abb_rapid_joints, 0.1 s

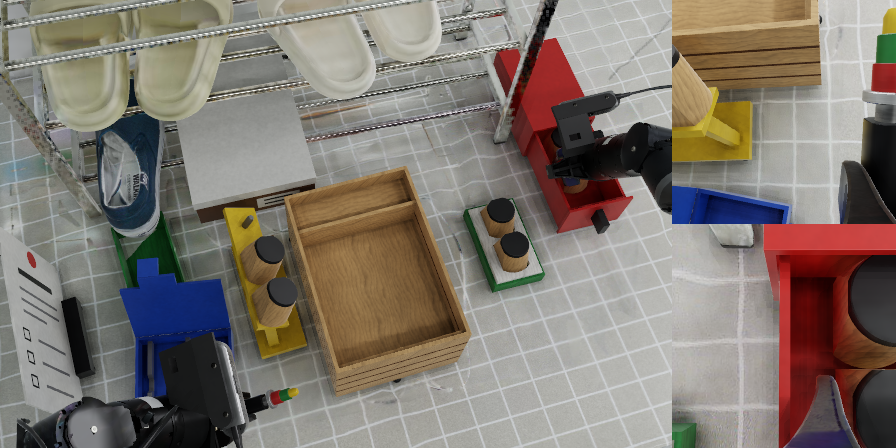R joints -14 119 -85 14 36 -26, 491 -388 61, 47 1 -88, 5 -100 2, 48. L joints -9 65 -50 -38 68 94, 209 143 194, 18 -59 -79, -98 -7 -17, 16. Camera 19 79 997, 43 -10 -90, -22 -98 0
T_ROB_R: MoveAbsJ [-14.5,119.0,-85.2,13.8,35.8,-26.4], vmax, fine, tool0;
T_ROB_R: g_MoveTo 48.1;
T_ROB_L: MoveAbsJ [-8.8,65.2,-50.3,-38.3,67.5,93.9], vmax, fine, tool0;
T_ROB_L: g_MoveTo 15.9;

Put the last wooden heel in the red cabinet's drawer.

T_ROB_R: MoveAbsJ [-14.8,116.5,-85.1,13.6,38.7,-25.7], vmax, fine, tool0;
T_ROB_R: g_MoveTo 48.4;
T_ROB_L: MoveAbsJ [-8.8,69.3,-54.1,-29.5,67.5,92.6], vmax, fine, tool0;
T_ROB_L: g_MoveTo 0.0;
